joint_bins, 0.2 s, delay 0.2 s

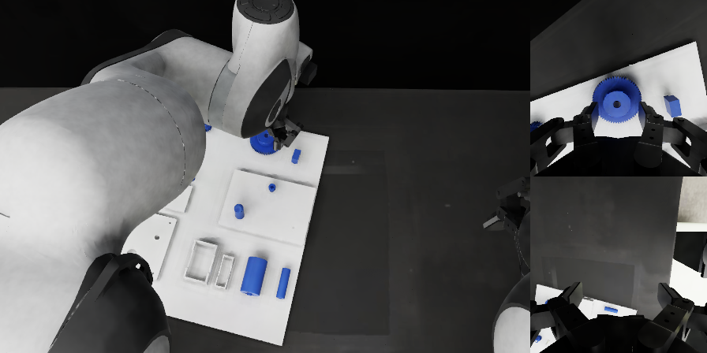R joints 1 -42 -1 -153 -1 113 46, 336 -252 316, 3 0 -100, -100 0 -3, 85. L joints -17 44 -6 -92 6 135 -36, 638 -7 41, -2 0 -100, -57 -82 1, 47. Camera 236 -2 822, 38 -1 -93, -1 -100 0

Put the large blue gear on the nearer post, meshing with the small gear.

128 128 128 128 128 128 128 255 128 128 128 127 128 128 128 141
